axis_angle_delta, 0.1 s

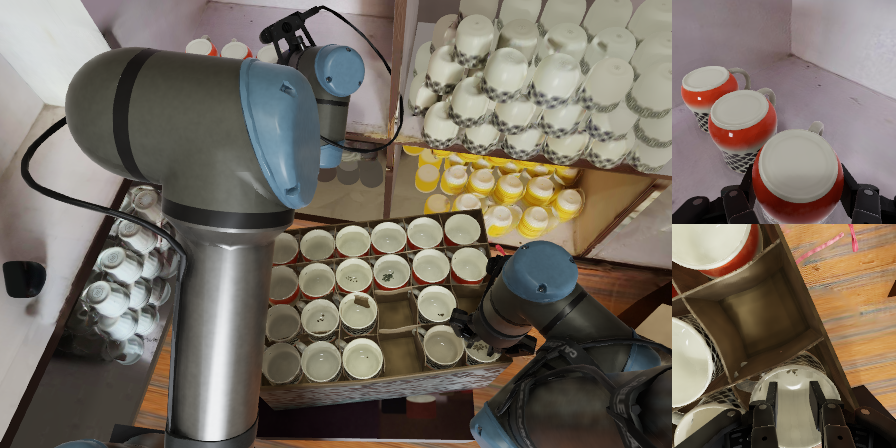R 282 -176 -89, -6 1 -100, -28 -96 1, 31. L 784 267 35, 59 57 -57, 69 -72 -1, 68. Camera 74 -1 756, 44 11 -89, 12 -99 -6

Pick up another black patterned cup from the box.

right position: 0.0 0.0 0.2; rotation: 0.72 -0.69 0.00 0.1; gripper: 7.2
left position: -0.2 0.0 -0.4; rotation: 0.03 1.00 -0.01 0.5; gripper: 3.3
